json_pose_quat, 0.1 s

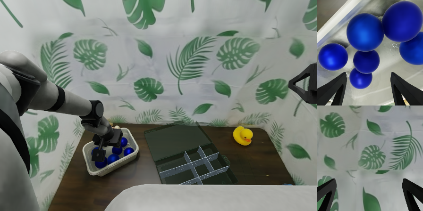R 319 -259 516, 79 -2 -61, 2 100 0, 89. L 429 266 91, 7 -3 -100, 12 99 -2, 58. Base. Camera 62 60 708, 71 0 -71, 1 -100 0
{"right": {"position": [0.319, -0.259, 0.516], "rotation": [0.439, 0.008, 0.898, -0.007], "gripper": 0.089}, "left": {"position": [0.429, 0.266, 0.091], "rotation": [0.034, 0.061, 0.998, -0.011], "gripper": 0.058}, "base": [0.000, 0.000, 0.000]}

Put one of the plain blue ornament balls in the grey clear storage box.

{"left": {"position": [0.437, 0.267, 0.081], "rotation": [0.038, 0.063, 0.997, -0.013], "gripper": 0.059}, "base": [0.000, 0.000, -0.001]}
